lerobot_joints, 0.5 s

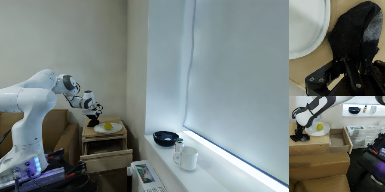R joints 47 68 -16 -64 23 152 -9, 684 506 244, 31 23 -92, -54 84 3, 12. Camera -207 -846 709, 78 61 -13, 62 -79 0
{"j1.pos": 46.8, "j2.pos": 67.9, "j3.pos": -15.5, "j4.pos": -64.1, "j5.pos": 23.4, "j6.pos": 152.3, "j7.pos": -9.2, "grip.pos": 14}

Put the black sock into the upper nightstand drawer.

{"j1.pos": 48.8, "j2.pos": 51.8, "j3.pos": -17.2, "j4.pos": -79.2, "j5.pos": 22.8, "j6.pos": 150.7, "j7.pos": -11.6, "grip.pos": 0}
